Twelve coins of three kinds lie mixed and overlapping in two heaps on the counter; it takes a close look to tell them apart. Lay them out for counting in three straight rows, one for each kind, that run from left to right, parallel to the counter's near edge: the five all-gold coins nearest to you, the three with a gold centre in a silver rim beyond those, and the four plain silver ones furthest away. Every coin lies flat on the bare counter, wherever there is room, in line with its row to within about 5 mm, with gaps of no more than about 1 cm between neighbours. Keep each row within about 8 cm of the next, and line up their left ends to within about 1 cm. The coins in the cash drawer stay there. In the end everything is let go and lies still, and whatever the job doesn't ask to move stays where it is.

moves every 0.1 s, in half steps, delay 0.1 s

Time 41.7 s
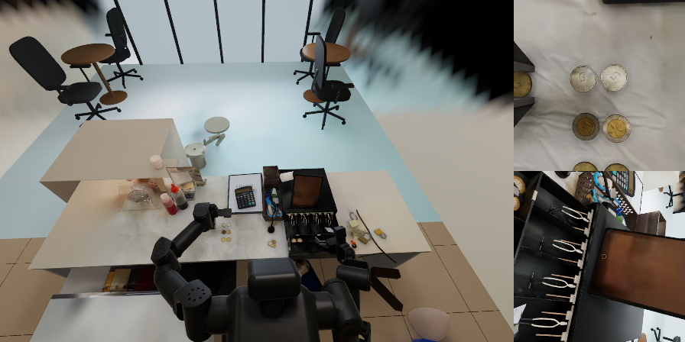C551 R589773367473555579594499533107e592769250 L435810393500600500506500400025e410735315

L496446500
L496464502
L496488502
L496502498
L496502498
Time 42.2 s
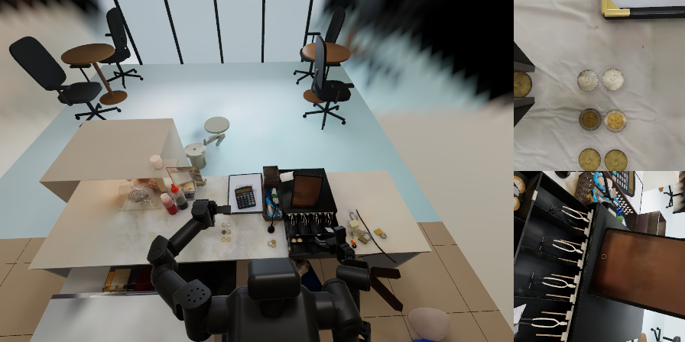C551 R589773367473555579594499533107e592769250 L435803393501600501506501400025e408733314

L496502498
L496502498
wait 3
L513502491
L527504482
L561508466
L582510452
L598512445
L598512445
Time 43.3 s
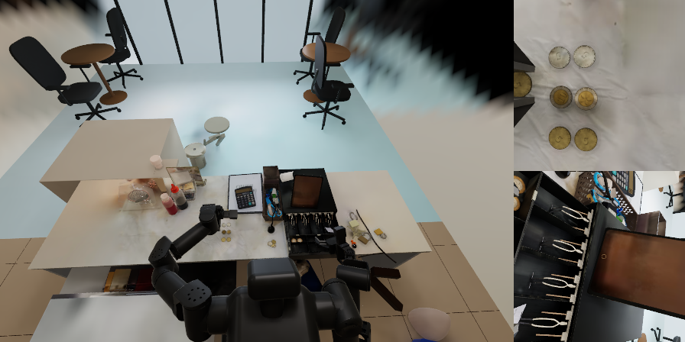C551 R589773367473555579594499533107e592769250 L446804386500600501508501400025e409736314

L596516447
L596518447
L573518457
L552516470
L525516488
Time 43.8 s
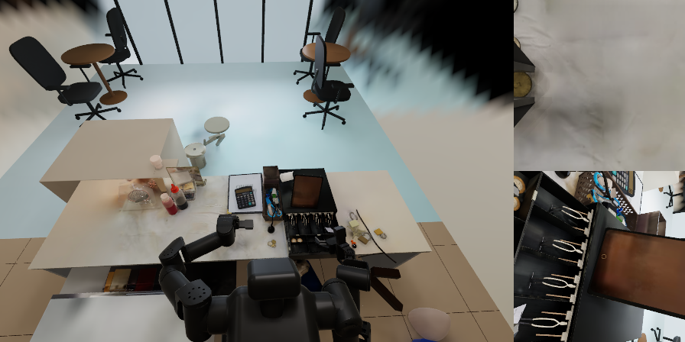C551 R589773367473555579594499533107e592769250 L466808374500600500507500400025e415741315

L512518497
L502512500500500500514
L504506500500500500507
L506500502
L504500502
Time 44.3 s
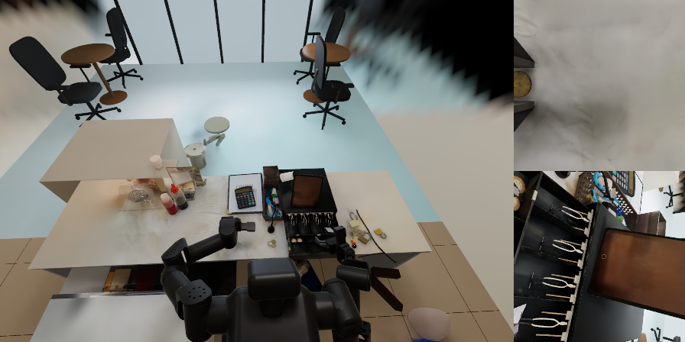C551 R589773367473555579594499533107e592769250 L468811373500600500507500400033e416743315

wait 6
L500488500
L500478500
L518474497500504500500
L534476497500508500500
L575468493500516500500
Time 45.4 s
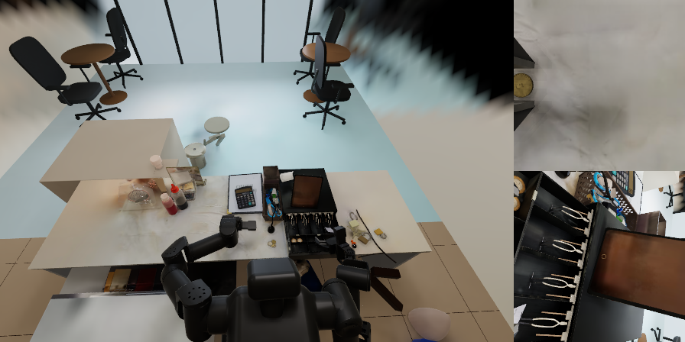C551 R589773367473555579594499533107e592769250 L471807373500600500505500400032e418742317

L599462491500520500500
L615464490500524498500
L611472490500524500500
L609482490500524500500e573478547
L609488490500522500500e577476544
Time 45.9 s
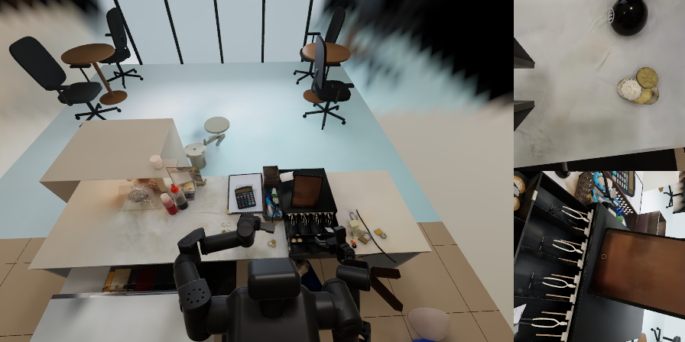C551 R589773367473555579594499533107e592769250 L497800370501600500487500401032e432739327

L607490494502522502500
L609496492500522500500
L581500492500518500500
L552500496500510500500
L522500500
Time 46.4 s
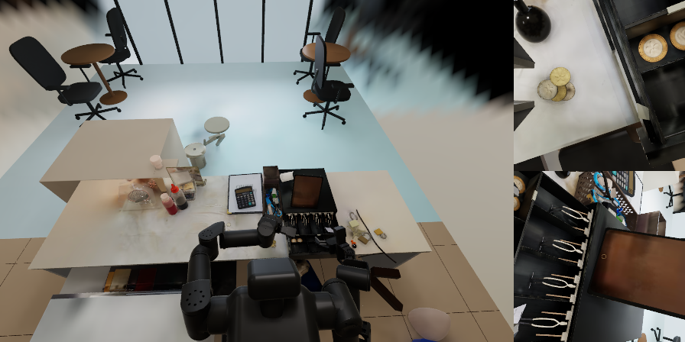C551 R589773367473555579594499533107e592769250 L521798369501600500470501405032e450736334

L506500498e506488506
Le500490506
hold
hold
hold
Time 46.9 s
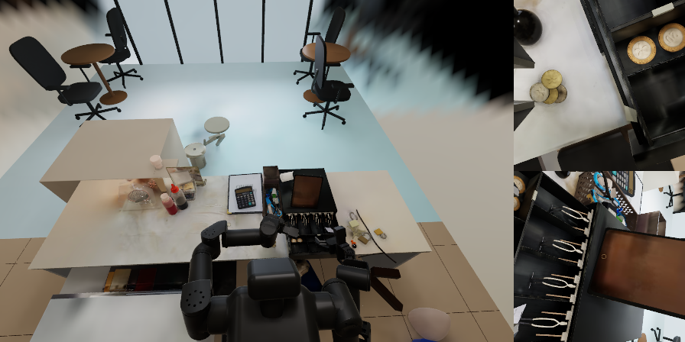C551 R589773367473555579594499533107e592769250 L523798369501600501469501405032e452735335

hold
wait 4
L498512498498492500500
L494524496496482498500
L490528493492462493500
L487528489489446489500
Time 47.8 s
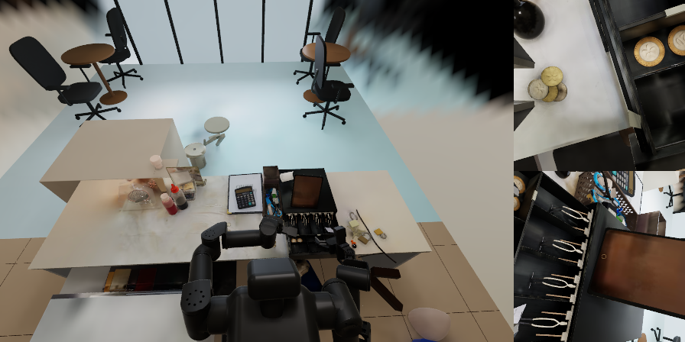C551 R589773367473555579594499533107e592769250 L522801368502600498479499402032e452738333

L491528491491458489500
L494528494492474493500
L496526498496486498500
L500524500
L504518500
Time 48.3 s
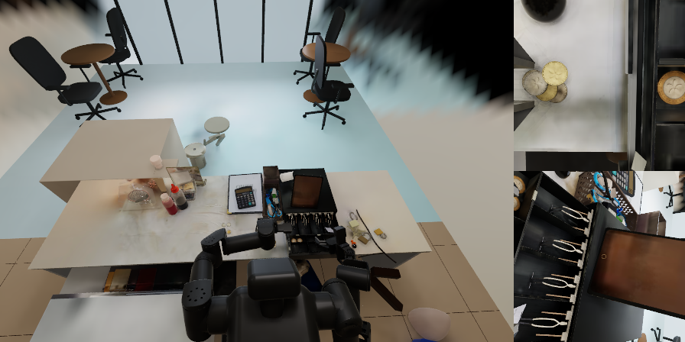C551 R589773367473555579594499533107e592769250 L519808366508599493505493400032e453745329

L502514502
L504510502
L502510502
L504506502
L502504502
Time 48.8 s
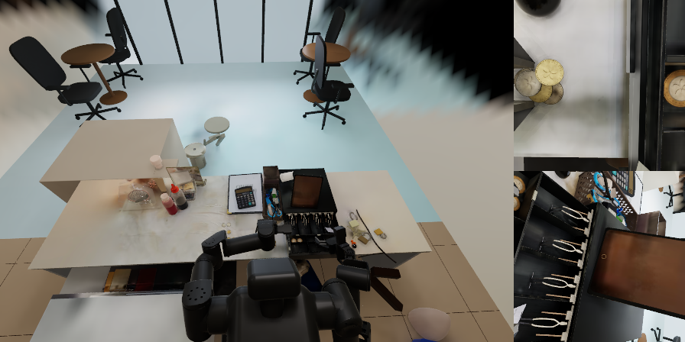C551 R589773367473555579594499533107e592769250 L520811366508599493506493400032e454747328

hold
hold
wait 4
L500502500500500500488
L500502500500500500488
L500502500500500500492
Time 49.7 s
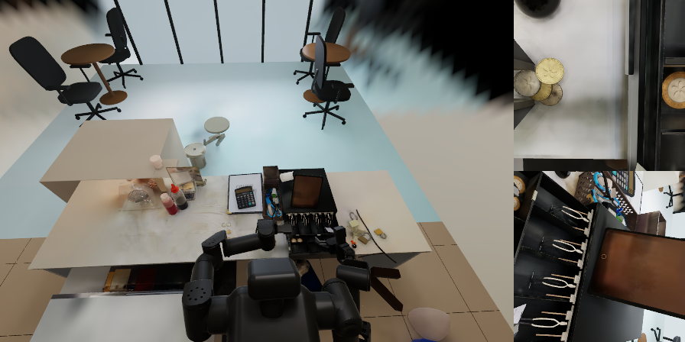C551 R589773367473555579594499533107e592769250 L520811366509599494506493400026e454747328

hold
L500488498
L500474498
L500458502500500500506
L500450506
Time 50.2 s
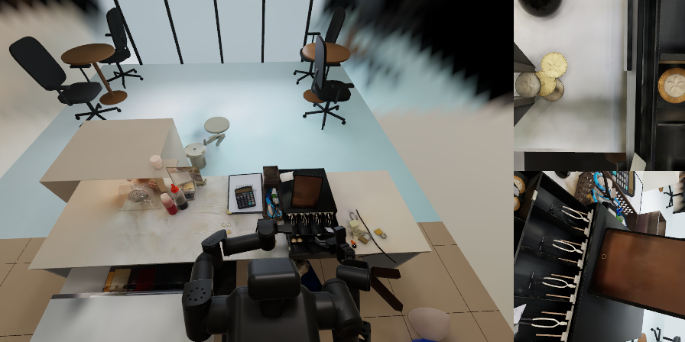C551 R589773367473555579594499533107e592769250 L520808365508599493506492400024e453746328

L500466506
L500486506
L500496502
L500496502
L500496502
L500496502
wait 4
L481500511
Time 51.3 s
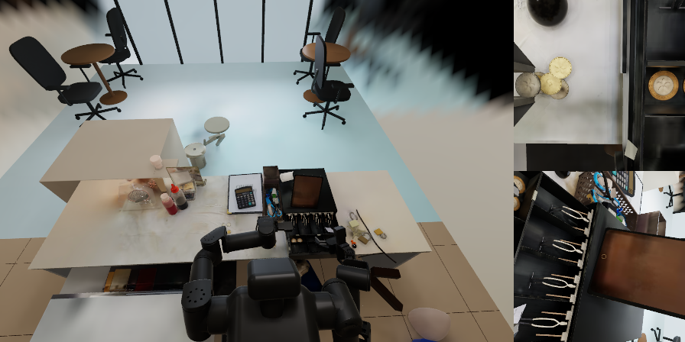C551 R589773367473555579594499533107e592769250 L520803366508599493506493400024e452742331

L464502521502500502500
L427506543504500504500
L400506555504500504500
L383508564504498504500
L387508564506498504500
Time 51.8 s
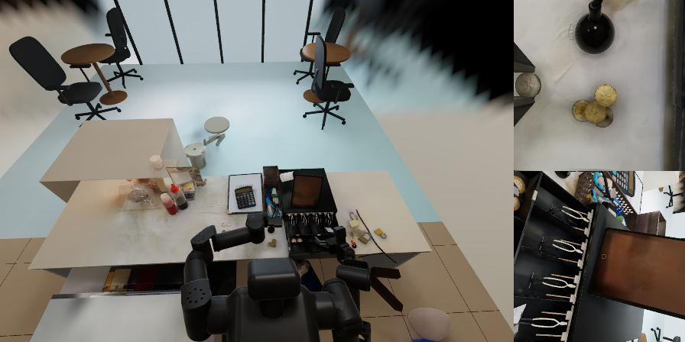C551 R589773367473555579594499533107e592769250 L503804375506600495505495400024e442741330

L385510566506498504500
L385510566504498504500
L383512566504498506500
L385514564506498506500
L414514548504498504500
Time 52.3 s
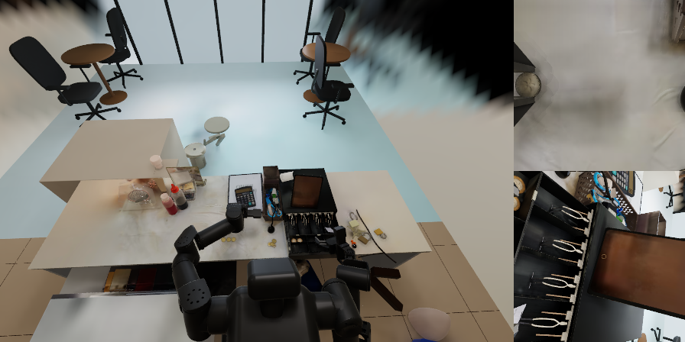C551 R589773367473555579594499533107e592769250 L474807391501600499505499400024e428737327

L442512532
L475516516
L489518507
L502516500500500500514
L504510498500500500508
